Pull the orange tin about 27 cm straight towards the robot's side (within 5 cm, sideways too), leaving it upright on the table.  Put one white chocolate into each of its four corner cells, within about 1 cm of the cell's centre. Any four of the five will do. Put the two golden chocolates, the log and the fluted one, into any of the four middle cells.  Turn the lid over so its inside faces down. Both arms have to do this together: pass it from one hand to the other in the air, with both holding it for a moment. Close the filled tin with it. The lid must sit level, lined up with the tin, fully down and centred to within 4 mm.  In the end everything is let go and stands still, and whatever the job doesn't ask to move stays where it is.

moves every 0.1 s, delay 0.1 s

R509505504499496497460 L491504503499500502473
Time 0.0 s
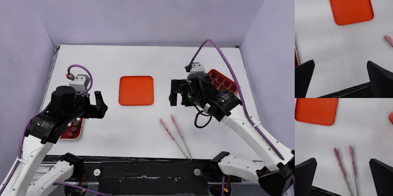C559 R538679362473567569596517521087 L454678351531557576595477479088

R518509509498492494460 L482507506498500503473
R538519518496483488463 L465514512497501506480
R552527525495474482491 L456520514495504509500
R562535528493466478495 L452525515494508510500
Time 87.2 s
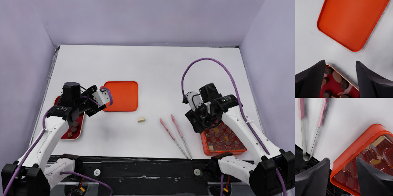C559 R557710342476595519568503573043 L446701371546559567547548426050

R409488533507460503500 L465473519533510493500
R406488532506456504500 L489476512524511497500
R404490529505453505500 L502483506516510499500
R404491525504451505500 L506489502510507500500
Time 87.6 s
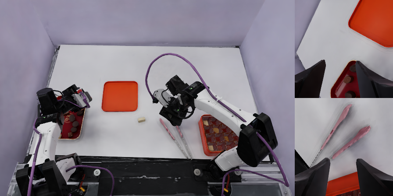C559 R531710350470595509534502594043 L432695377551536578549563440050

R406492521503450504500 L504495500506504500500
R421498514502456503500 L501500499504502500500
R437505506500462501500 L500502498
R465518496498473500500 L499503498
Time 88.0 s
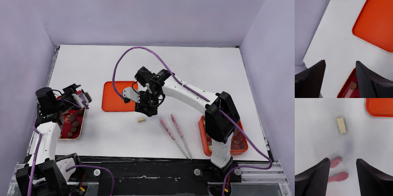C559 R503711360465594498491498600043 L434693377555531578546566441050

R481524493498482500500 L498503498
R491529491498489500500 L498503498
R493533492499493501500 L498503498
R493535492499495501500 L498503498
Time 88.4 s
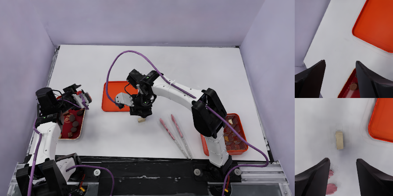C559 R498718360467594492475500597043 L434693377555531577546567441050

R492534493499496501500 L498503498
R490526495500496502500 L498503498
R489520496500497503500 L498502499
R490513495500497503500 L498500499
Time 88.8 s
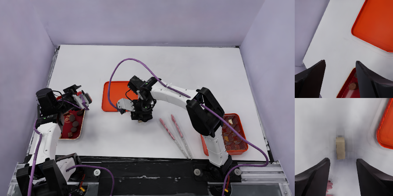C559 R499728360468594491474500596043 L434694377555531578546566441050

R491508494499497502500 L499498500
R492504493499497501500
R493503492498497501500
R494503492498497501500
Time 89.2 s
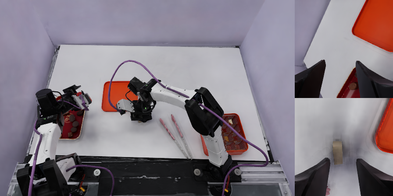C559 R498730360467594492474499596043 L433694377555530578546567442050

R494502492498497501500
R494502491498497501500
R494502491498497500500
R495503491498497500500
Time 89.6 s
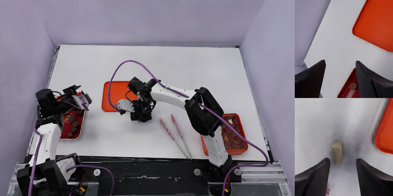C559 R498730361466594492473499596043 L433693377555530578546567442050

R495502491498497500500
R495502491498497500500
R495502491498497500500
R495503491498497500500
R495503491498497500500
R495502492498497500500
R496502493
R497501494
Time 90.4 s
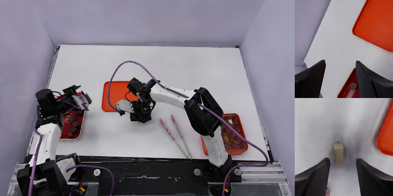C559 R497730360466594491472499596043 L433693377555530578546567442050

R497501494
R497501494
R497501494
R497501494
R497501494
R497501495
R498501496
R499500498
hold
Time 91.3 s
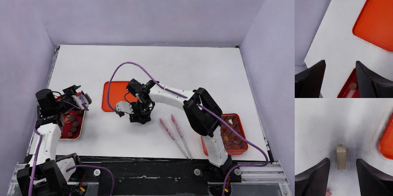C559 R496731359466594489471500596043 L433693377555530578546567442050

hold
hold
R500498500500500500465
R500498500500500500465
R500498500500500500475
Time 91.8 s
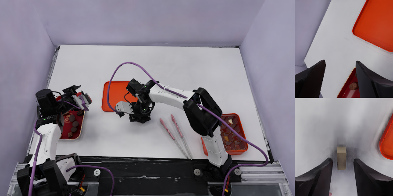C559 R496731358466594489471500596024 L433693377555530578546567442050

R500498500500500500495
R500498500500500500495
R500498500500500500495
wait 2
R500487500
R500475500
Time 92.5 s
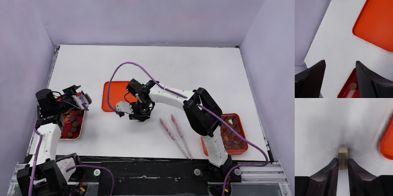C559 R496731358466594489471501596014 L433693377555530578546567442050

R501456500501501500490
R503441501501502501490
R523439494501511501490
R543440487502519501490
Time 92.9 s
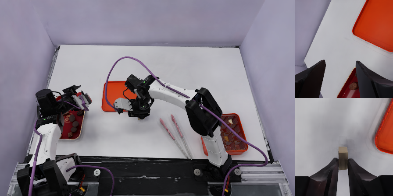C559 R496722359467594488471502596014 L433693377555530578546567442050

R569455479501531501490
R587473477501539500490
R595490481501545499490
R592498485502548499490
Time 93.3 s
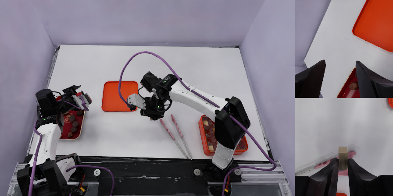C559 R515709350465593495493503600014 L433693377555530578546567442050

R587499488504548500490
R586499488505548500490
R587499486504548499490
R589500484503548499490
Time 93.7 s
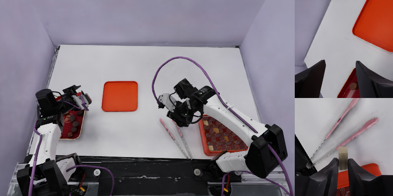C559 R542708343466593512537501593014 L433693377555530578546567442050

R592503478500547498490
R594506474498545497490
R593508470497543497490
R590508467496540497490
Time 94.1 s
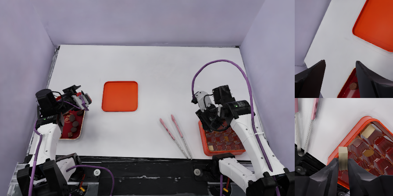C559 R570706339477592531578499562014 L433693377555530578546567442050

R585509466496535499490
R581508467497532500490
R563513474498522501490
R549516483499514500490
